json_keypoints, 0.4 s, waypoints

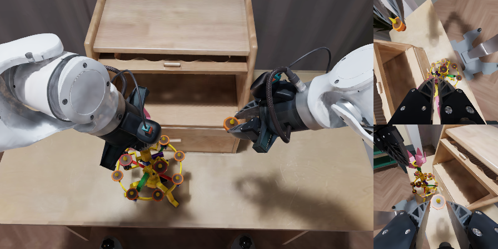R 394 -143 366, 27 58 -77, 91 -42 -1, 34. L 361 30 362, 18 -30 -94, -88 39 -29, 6. Camera 94 -45 861, 52 -1 -85, -1 -100 0
{"right": {"points": [361.5, -213.1, 457.8, 369.2, -131.7, 366.0, 417.9, -154.4, 365.7]}, "left": {"points": [339.6, 66.1, 474.6, 349.3, 35.5, 358.2, 372.3, 25.4, 365.7]}}

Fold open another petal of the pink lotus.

{"right": {"points": [361.4, -213.3, 457.7, 384.4, -139.0, 365.8, 402.5, -147.4, 365.7]}, "left": {"points": [348.0, 72.4, 477.6, 358.0, 41.4, 361.4, 380.4, 31.4, 368.8]}}
